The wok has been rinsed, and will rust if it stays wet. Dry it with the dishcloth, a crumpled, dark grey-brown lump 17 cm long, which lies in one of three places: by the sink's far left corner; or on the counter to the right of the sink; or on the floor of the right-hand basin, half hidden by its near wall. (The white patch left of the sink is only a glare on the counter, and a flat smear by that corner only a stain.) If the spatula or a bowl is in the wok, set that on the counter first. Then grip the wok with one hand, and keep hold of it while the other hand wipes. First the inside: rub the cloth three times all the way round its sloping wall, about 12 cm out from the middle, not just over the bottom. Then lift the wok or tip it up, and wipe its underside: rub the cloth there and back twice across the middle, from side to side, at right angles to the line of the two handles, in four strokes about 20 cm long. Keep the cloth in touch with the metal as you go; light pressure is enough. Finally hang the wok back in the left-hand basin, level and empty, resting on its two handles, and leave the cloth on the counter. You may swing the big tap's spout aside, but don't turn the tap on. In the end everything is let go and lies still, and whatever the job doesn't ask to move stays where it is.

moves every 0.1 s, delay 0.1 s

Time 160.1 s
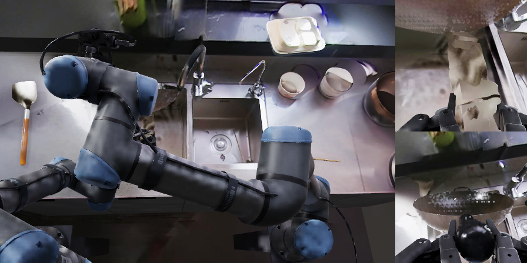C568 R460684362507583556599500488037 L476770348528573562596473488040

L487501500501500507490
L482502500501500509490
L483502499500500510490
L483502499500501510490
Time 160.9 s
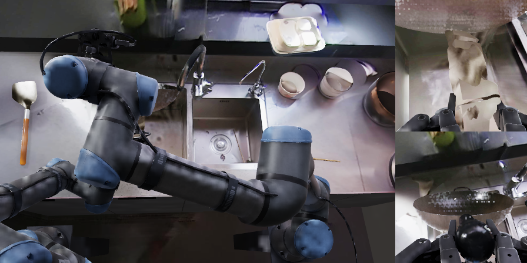C568 R460684362507583556599500488037 L466772349514576563599492488040

L484501501502501509490
L484501500502500509490
L484502501501501509490
L483502502502500509490
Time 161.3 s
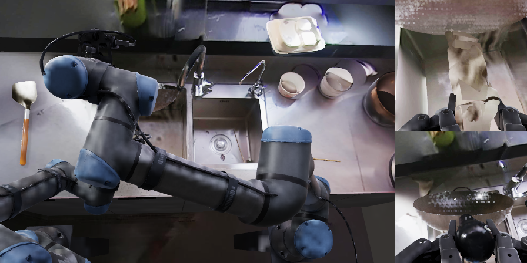C568 R460684362507583556599500488037 L460772349506576565599503488040

L483502502502501509490
L483502502502500509490
L483501502502500509490
L483502503502500509490
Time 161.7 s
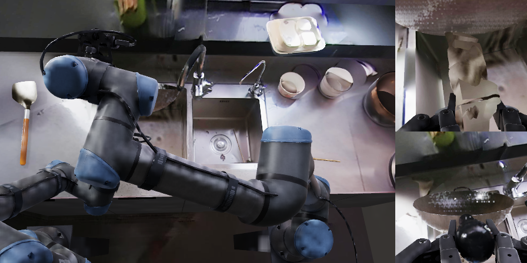C568 R460684362507583556599500488037 L454772350497574567598515488040

L483501503502500509490
L483501503502501509490
L483501504503500509490
L483501504503501509490
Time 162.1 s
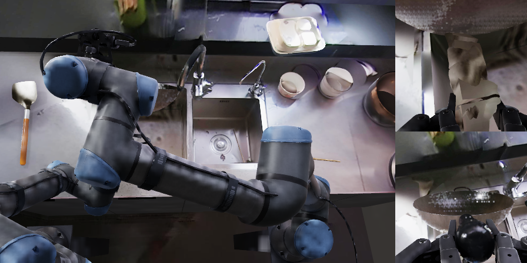C568 R460684362507583556599500488037 L448772352490571569596526488040

L489501503502500506490
L490500502501501506490
L488501504502500506490
L484500506503501508490
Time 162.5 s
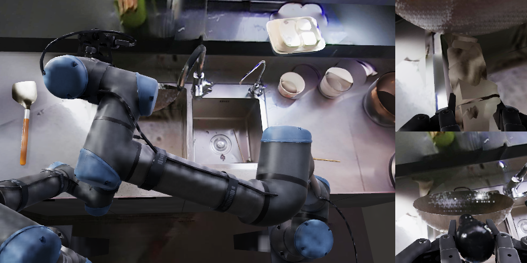C568 R460684362507583556599500488037 L444772353484568571593534488040

L484500506503501508490
L484500506502501508490
L487500505502500506490
L487500505502501506490
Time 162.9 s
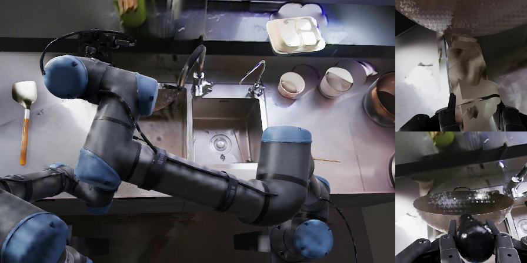C568 R460684362507583556599500488037 L438772355479564574590543489040

L487499506503501507490
L485499508503501508490
L485499508503501507490
L489498507502501505490
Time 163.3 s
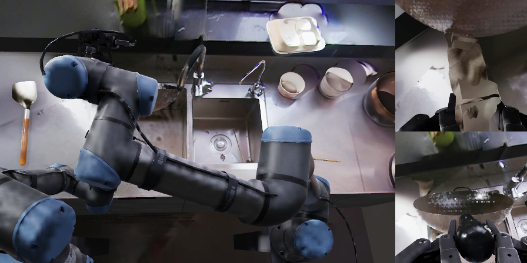C568 R460684362507583556599500488037 L433772358474559576585551490040

L479488495501500499490
L469477484501498492490
L460470484501497489490
L463472491501497490490
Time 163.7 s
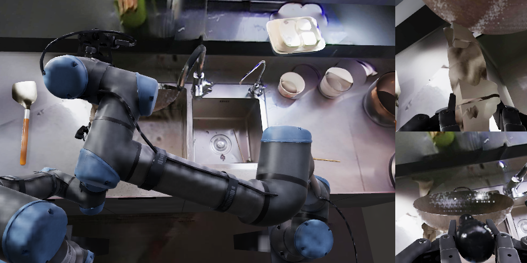C568 R460684362507583556599500488037 L424765355476559577589546492040

L464474496500498491490
L464474495500498491490
L464473496500498490490
L464474496500498491490
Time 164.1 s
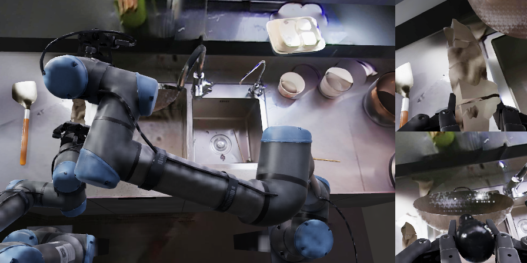C568 R460684362507583556599500488037 L411756354481562576593536494040

L477483497500499494490
L490493498
hold
hold
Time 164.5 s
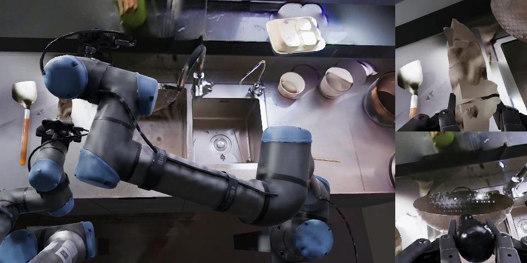C568 R460684362507583556599500488037 L405751353483562576595531496040

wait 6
R500503495502500500490 L498504502500500499490
R499506490 L495508504500499498490
R499508486504500500490 L493512506500499497490
R498507486504500500490 L492512506500499497490
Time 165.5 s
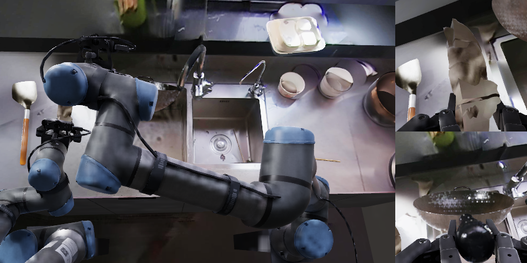C568 R459686360507582557599500487037 L404753354484563576596529496040

R498507485504500500490 L493512506501499497490
R498507486503500500490 L492511506501499497490
R499507486503500500490 L493511505500499497490
R500507487504500500490 L492510505500499497490
